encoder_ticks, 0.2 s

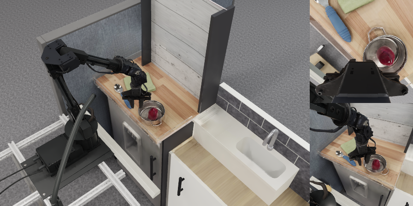R joints -3 -8 46 4 50 -55, 210 -17 65, 0 1 -100, 74 -67 0, 22. Camera -241 -662 929, 43 52 -74, 77 -64 0
2009,1957,2575,2098,2618,1424,22

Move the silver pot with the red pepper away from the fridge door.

2004,1954,2573,2091,2615,1434,21
